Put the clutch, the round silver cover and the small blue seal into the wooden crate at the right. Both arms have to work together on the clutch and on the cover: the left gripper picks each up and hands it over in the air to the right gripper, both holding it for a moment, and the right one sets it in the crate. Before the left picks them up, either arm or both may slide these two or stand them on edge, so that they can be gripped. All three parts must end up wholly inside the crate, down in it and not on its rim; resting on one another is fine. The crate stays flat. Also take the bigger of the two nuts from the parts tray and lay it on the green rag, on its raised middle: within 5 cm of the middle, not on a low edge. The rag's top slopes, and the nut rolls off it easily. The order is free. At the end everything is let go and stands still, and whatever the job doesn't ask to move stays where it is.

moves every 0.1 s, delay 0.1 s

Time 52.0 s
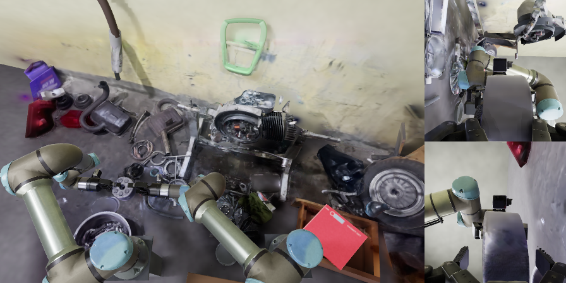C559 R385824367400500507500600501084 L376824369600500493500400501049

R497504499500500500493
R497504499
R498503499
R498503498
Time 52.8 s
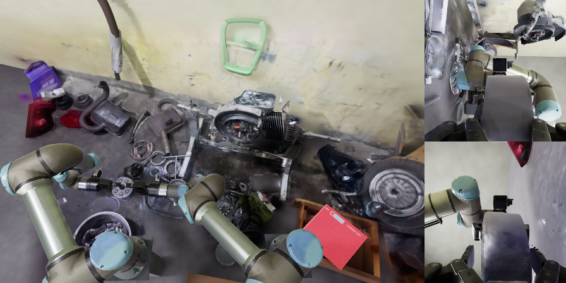C559 R383824367400500507500600501074 L376824369600500493500400501049

R498503499
R498503499
R498503499
R499504499
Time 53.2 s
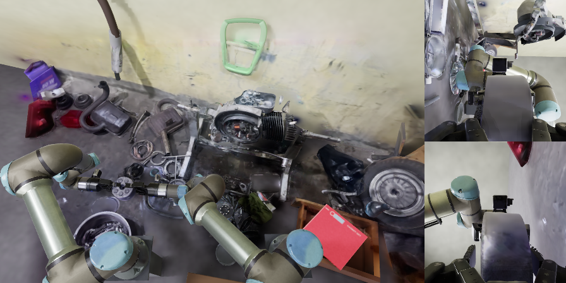C559 R382824367400499507499600500070 L376824369600500493500400501049

R500504498500500499460
R501504498500500499460
R501503498500500499460
R499500500500500500460
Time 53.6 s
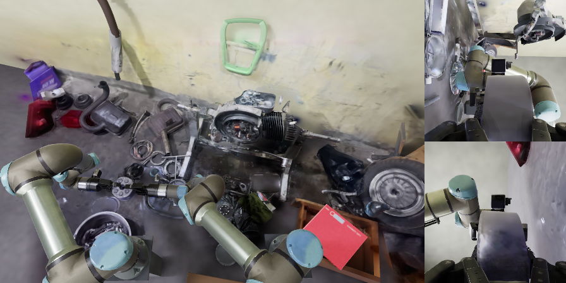C559 R382825366400500507500600500052 L376824369600500493500400501049

R499500500500500500460
R499500500500500500460
R500500499500500500460
hold
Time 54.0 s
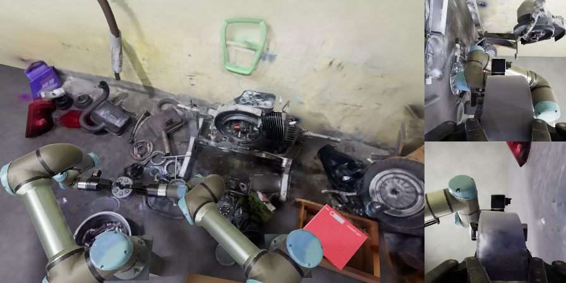C559 R382825367400500507500600500049 L376824369600500493500400500049

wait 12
L500501499
L500501499500500500525
L499500499500500500525
R501500499 L496500500500500500539
L492500500500500500532
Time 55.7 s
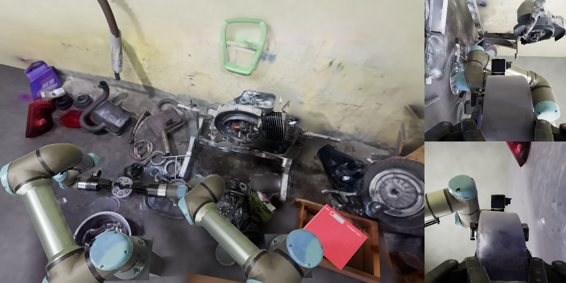C559 R382825366400500507500600500049 L376824369600500493500400501062

L492500501500500500519
R503498501 L493501499500500500506
R505498500 L494501499
R506498500 L492501499
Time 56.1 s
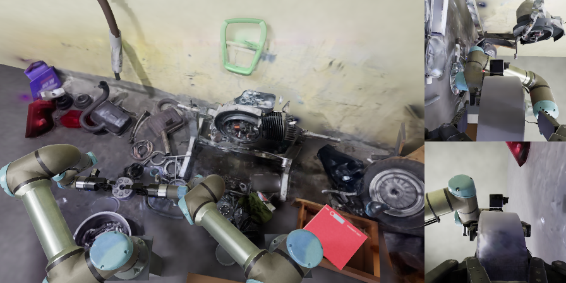C559 R383825366400500507500600500049 L373823369600500493500400500087

R505498500 L493501500
R505498501 L494502500
R505498500 L496502500
R505499500 L497502499
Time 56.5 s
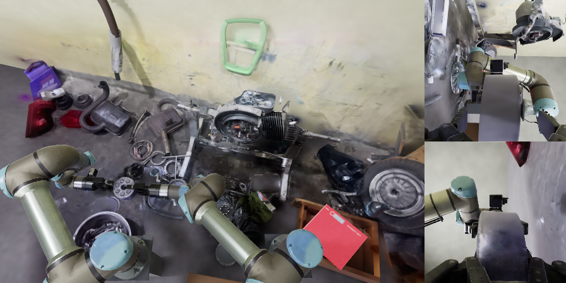C559 R385825366400500507500600500049 L370823370600500493500400500087

R505499500 L497502499
R505499501 L497502499
R504498500 L498502499
R503498500 L498502499
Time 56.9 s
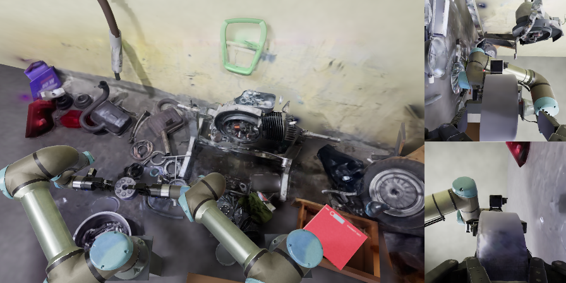C559 R386825366400500507500600500049 L369823370600500493500400500087

R503498500 L498502499
R503499501 L498502499
R503499501 L499502499
R502499501 L499502499
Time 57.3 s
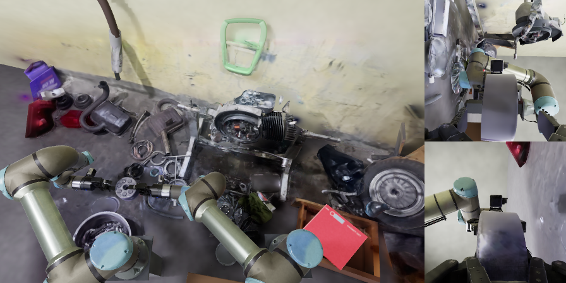C559 R387824366400500507500600500049 L368823370600500493500400500087

R502499500 L500502499
R502498500 L500502499
R503498500
R503498500
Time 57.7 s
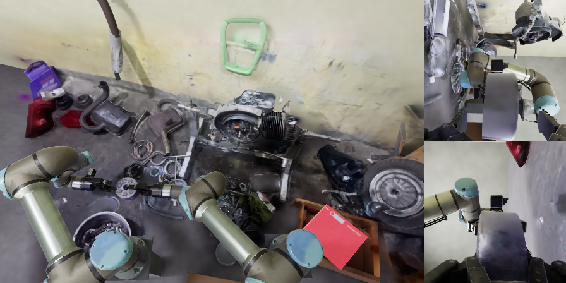C559 R388824366400500507500600500049 L368823369600500493500400500087

R503499500
R503499500
R503499501
R502499501
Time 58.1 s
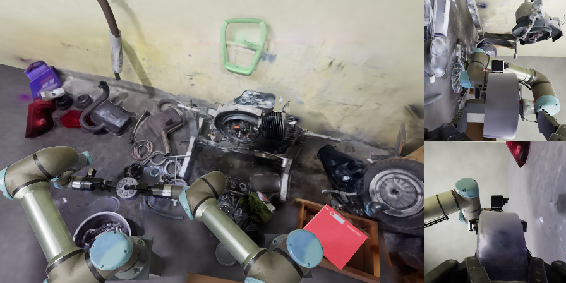C559 R389824366400500507500600500049 L368823369600500493500400500087

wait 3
R504500504500501500490
R515504516500505499490
R533510533499511497490
R553515549499517495490
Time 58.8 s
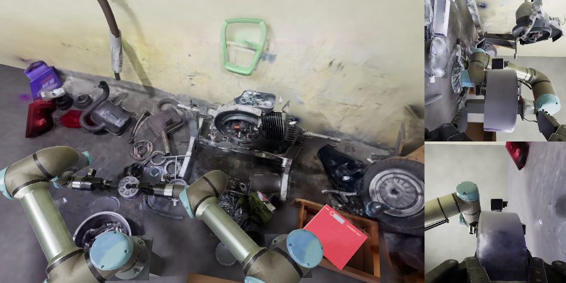C559 R392825369401501510501600500049 L368823369600500493500400500087

R572518559498521493490
R589519564498525492490
R606519565498528490490
R619517559498530489490
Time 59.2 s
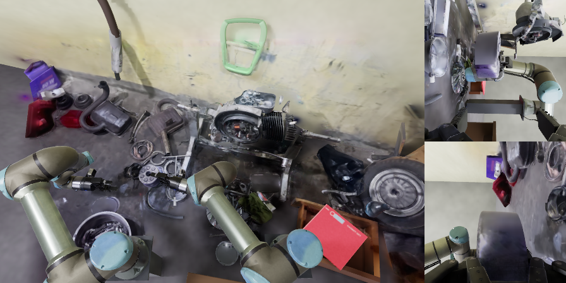C559 R418831391407510536509599496049 L368823369600500493500400500087

R630514550496532487490
R636510537495532487490
R639504523494532486490
R637499510494531485490
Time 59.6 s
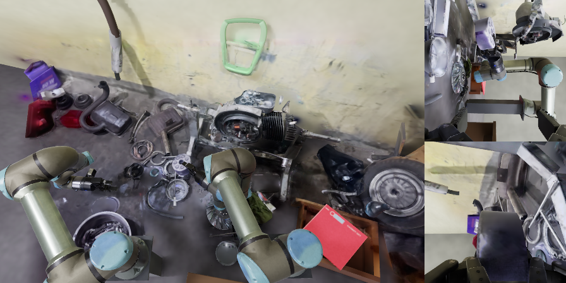C559 R464836409431526568522597486049 L368823369600500493500400500087

R630493497492529485490
R619489487492527486490
R606486480492524488490
R589484476492521489490
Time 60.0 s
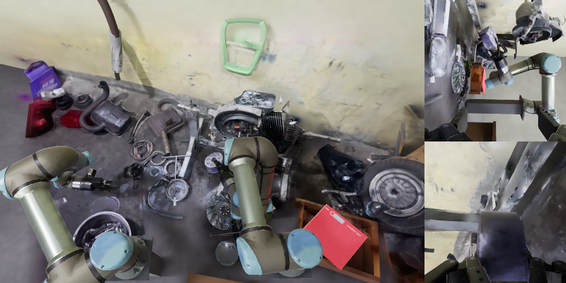C559 R510834409465542584531590468049 L368823369600500493500400500087

R572485477493517491490
R552487480494512494490
R532492487497507496490
R513496493498503499490
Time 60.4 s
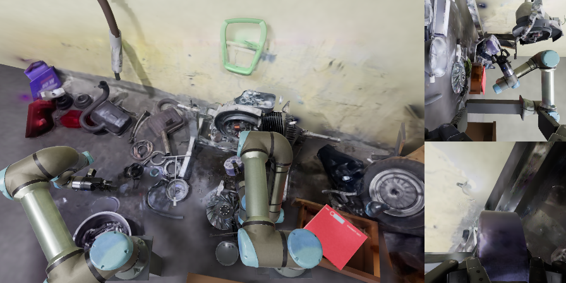C559 R535829403487552585532583454049 L368823369600500493500400500087

R503499498
hold
hold
hold
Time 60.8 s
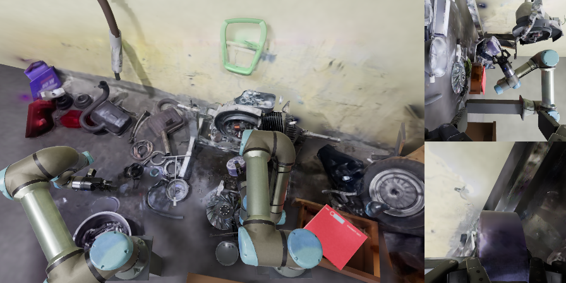C559 R537828402489552585532582453049 L368823369600500493500400500087

hold
R504501500500501500490
R516501503499504500490
R534502507498509501490
R555504510497514502490
R574504511497518502490
R591505508497522503490
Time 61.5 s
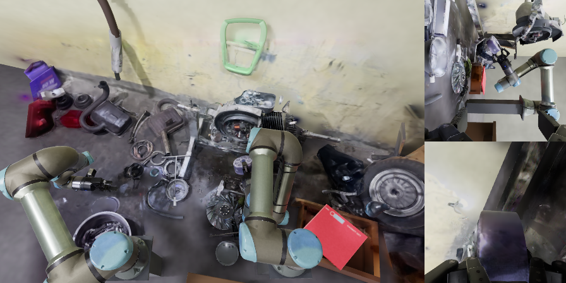C559 R551829405498554584525582448049 L368823369600500493500400500087

R604505502496526504490
R617506493496530505490
R625506482495532505490
R632506468496534506490
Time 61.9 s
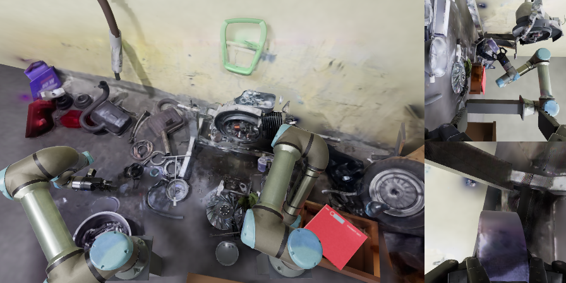C559 R589831406522559578502579439049 L368823369600500493500400500087

R633506453496535507490
R632506437497537507490
R626507422497538507490
R617507409498538507490
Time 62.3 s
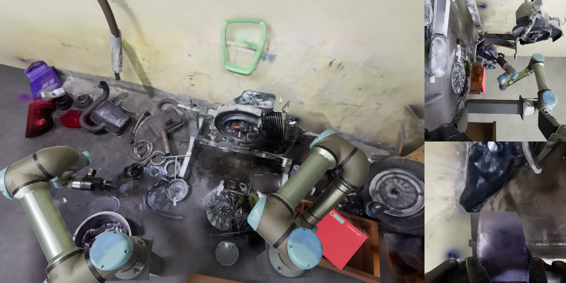C559 R637833390548565558469575442049 L368823369600500493500400500087

R606507399499537508490
R592506391500537507490
R578505387500536507490
R562505386500534507490
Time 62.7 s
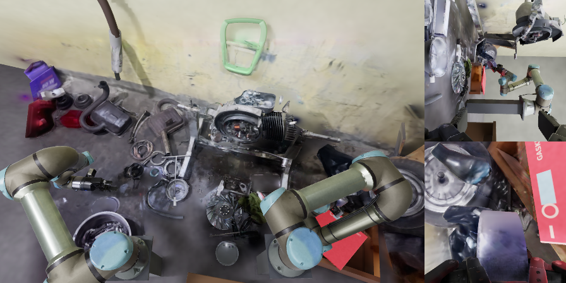C559 R675835355563571531439570463049 L368823369600500493500400500087

R549505389501531507490
R536505395501529505490
R525504405501526504490
R515503418501523504490
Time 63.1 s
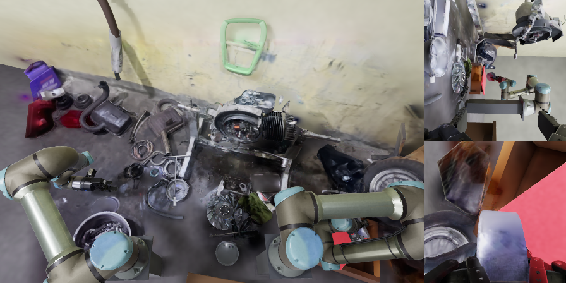C559 R694837317564576506424565490049 L368823369600500493500400500087

R508502433502518504490
R504502450501513502490
R502501470501508501490
R500501487500504500490
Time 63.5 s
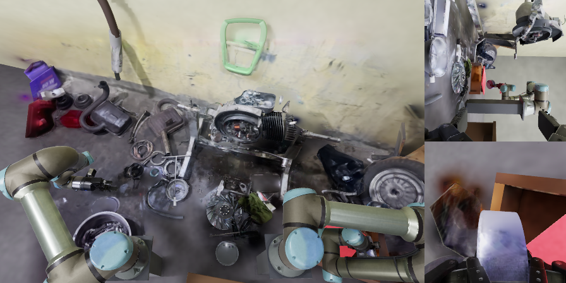C559 R698838294561579494422562508049 L368823369600500493500400500087

R499501497
hold
hold
hold
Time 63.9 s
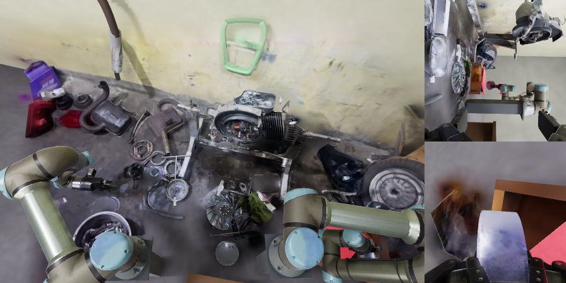C559 R698838292561579492422562509049 L368823369600500493500400500087

R499507500
R499513500
R500518500
R500517500
R500517500
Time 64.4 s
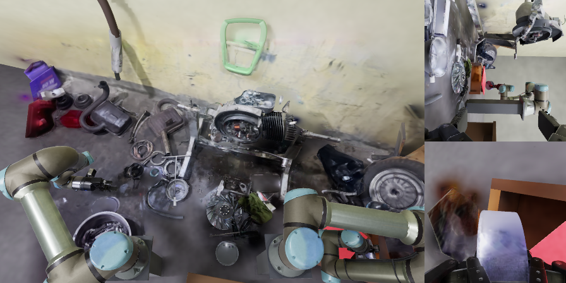C559 R698842292561579492422562510049 L368823369600500493500400500087

R499517500
R500518500
R500518500
R500517500
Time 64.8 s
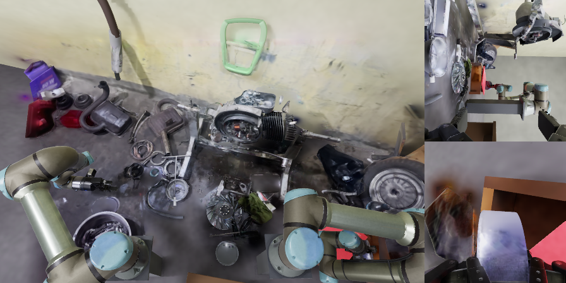C559 R698848292561579492422562510049 L368823369600500493500400500087

R499515500
R499516500
R499517500
R499518500
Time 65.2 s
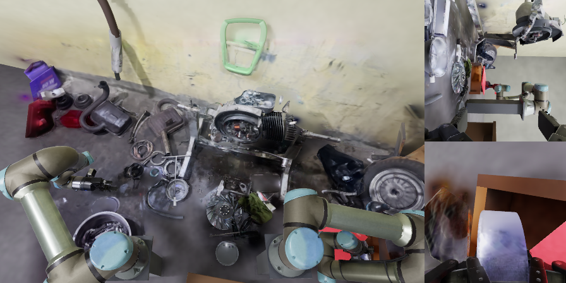C559 R698853292561579492422562509049 L368823369600500493500400500087

R499517500
R499514500
R499514500
R499515500
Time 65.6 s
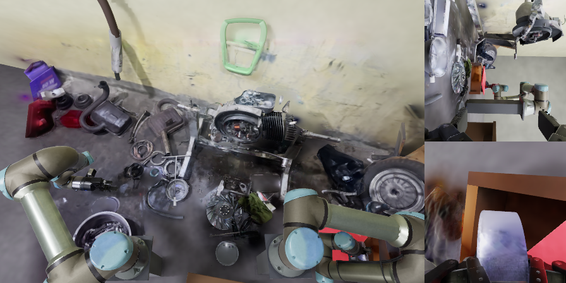C559 R698859292561579492422562509049 L368823369600500493500400500087

R500515500
R499513500
R500511500
R499510500
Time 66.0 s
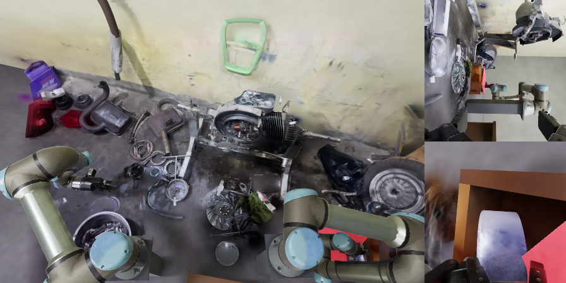C559 R698863292561579492422562509049 L368823369600500493500400500087

R500508500
R499505500
R499504500
R499503500
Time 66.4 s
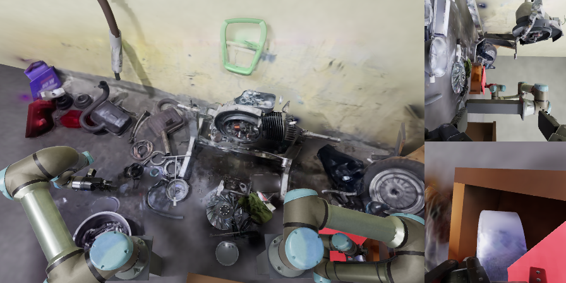C559 R698865292561579492422562509049 L368823369600500493500400500087

R499502500
R501501500500500500514
R501501500500500501509
R503502500500500501515
